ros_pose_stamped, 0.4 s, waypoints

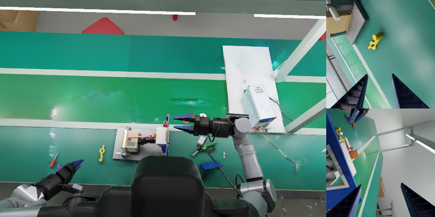R 394 -69 265, 4 99 -11, 20 10 98, 69. L 233 385 85, 60 -40 -69, -49 49 -72, 43. Camera 30 -11 1227, 41 0 -91, 3 -100 1
right_pose: {position: {x: 0.3940, y: -0.0688, z: 0.2652}, orientation: {x: -0.087, y: -0.739, z: -0.666, w: 0.051}}
right_gripper: {position: 0.0693}
left_pose: {position: {x: 0.2328, y: 0.3846, z: 0.0850}, orientation: {x: -0.377, y: 0.838, z: -0.335, w: 0.209}}
left_gripper: {position: 0.0432}

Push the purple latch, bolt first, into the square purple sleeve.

right_pose: {position: {x: 0.3940, y: -0.0688, z: 0.2653}, orientation: {x: -0.087, y: -0.739, z: -0.666, w: 0.051}}
right_gripper: {position: 0.0696}
left_pose: {position: {x: 0.2002, y: 0.4469, z: 0.0849}, orientation: {x: -0.328, y: 0.888, z: -0.146, w: 0.287}}
left_gripper: {position: 0.0440}
